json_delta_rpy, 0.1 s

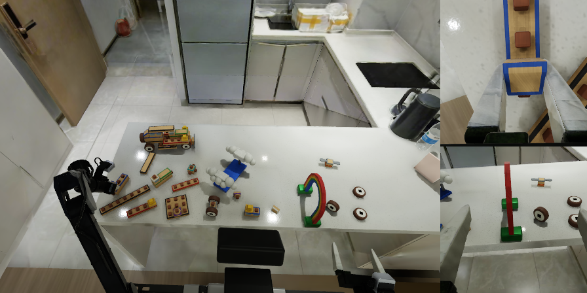R 137 -344 236, 100 -8 -2, -8 -100 -2, 99. L 429 544 52, 48 -16 -86, -30 -95 1, 31. Camera -76 50 957, 64 2 -77, 4 -100 1

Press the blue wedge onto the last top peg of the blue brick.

{"left": {"position": {"x": 0.3, "y": 0.2, "z": 0.1}, "grip": 0.00}}
